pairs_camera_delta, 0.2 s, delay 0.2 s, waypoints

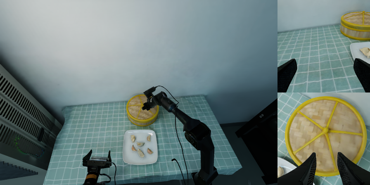R 64 94 939, -25 29 93, 82 -44 36, 36. L -225 350 765, 1 -49 87, 100 7 2, 99. Camera 953, -3 -66 -75

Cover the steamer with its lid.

R: position x=+9 y=+4 z=-12 rotation rx=+1.0 ry=-0.2 rz=+0.3 grip=+1 | L: position x=+0 y=+0 z=+0 grip=+1
